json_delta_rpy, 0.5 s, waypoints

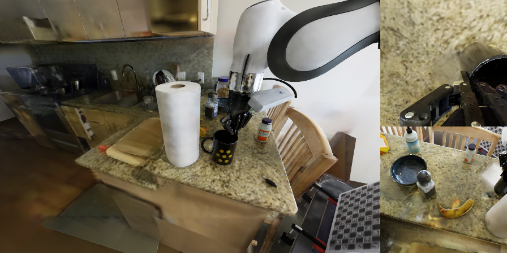R 475 213 107, 1 0 -100, 15 99 0, 7. Camera 280 559 378, 67 -52 -53, -63 -78 -2

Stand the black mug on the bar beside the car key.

{"arm": {"position": {"x": -6.5, "y": -0.7, "z": 17.2}, "rotation": {"roll": -0.2, "pitch": 0.5, "yaw": 0.0}, "grip": 0.00}}
